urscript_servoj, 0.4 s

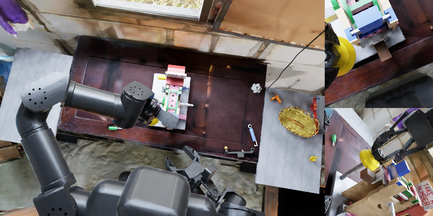R joints 11 -63 66 -127 -42 -27 -14, 221 -39 151, 66 72 -22, 57 -66 -49, 94. L joints -108 33 -115 -128 44 57 -39, 340 69 174, -3 -8 -100, -91 41 -1, 33. Camera 148 -8 1376, 19 3 -98, 16 -99 0
servoj([0.1983, -1.1032, 1.1589, -2.2085, -0.7394, -0.4645, -0.2434]) # right
rq_move(0) # right
servoj([-1.8771, 0.5746, -2.0143, -2.2266, 0.7733, 1.0011, -0.6868]) # left
rq_move(166) # left

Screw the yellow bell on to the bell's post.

rq_move(1) # right
servoj([-1.9830, 0.5704, -2.2239, -2.1587, 0.3435, 0.4343, -0.9359]) # left
rq_move(177) # left
